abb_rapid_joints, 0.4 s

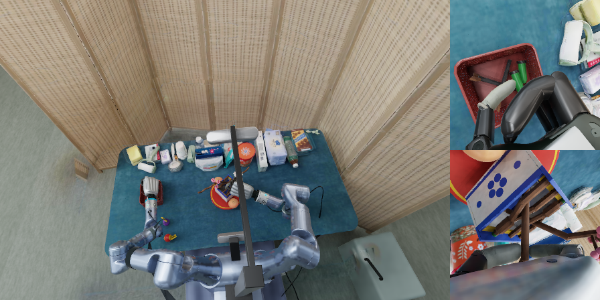R joints 69 -97 -28 -70 -80 99 -55, 410 -31 180, 65 37 -66, -7 90 43, 7, tips -7 96 109, -23 112 142, -32 80 99, -43 85 79, -59 88 69. L joints -18 -88 -30 -77 -111 -57 -102, 470 436 105, 36 27 -89, 93 -22 31, 26, tips 13 93 119, 34 123 143, 27 81 76, 46 85 70, 60 86 57. Camera -117 35 1324, 54 -3 -84, -8 -100 -2
T_ROB_R: MoveAbsJ [68.5,-96.8,-27.9,-70.5,-79.7,99.1,-55.1], vmax, fine, tool0;
T_ROB_R: g_MoveTo 7.4;
T_ROB_R: Set_thumb [-6.6,96.4,109.4];
T_ROB_R: Set_index [-22.8,112.4,141.6];
T_ROB_R: Set_middle [-31.8,79.7,99.4];
T_ROB_R: Set_ring [-43.0,84.8,78.6];
T_ROB_R: Set_little [-59.3,88.0,68.5];
T_ROB_L: MoveAbsJ [-17.8,-87.5,-29.8,-77.1,-111.4,-57.1,-102.0], vmax, fine, tool0;
T_ROB_L: g_MoveTo 26.1;
T_ROB_L: Set_thumb [13.4,93.5,119.0];
T_ROB_L: Set_index [34.0,122.9,143.1];
T_ROB_L: Set_middle [27.2,81.0,75.8];
T_ROB_L: Set_ring [45.7,85.3,70.0];
T_ROB_L: Set_little [60.3,85.8,57.4];

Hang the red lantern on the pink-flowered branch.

T_ROB_R: g_MoveTo 25.9;
T_ROB_R: Set_thumb [-7.7,94.7,114.1];
T_ROB_R: Set_index [-22.8,117.7,143.5];
T_ROB_R: Set_little [-59.4,87.9,68.6];
T_ROB_L: MoveAbsJ [-13.2,-77.1,-30.7,-93.2,-116.5,-54.2,-99.6], vmax, fine, tool0;
T_ROB_L: g_MoveTo 57.5;
T_ROB_L: Set_thumb [15.8,87.3,127.3];
T_ROB_L: Set_index [33.1,134.6,144.9];
T_ROB_L: Set_little [60.3,85.7,57.4];
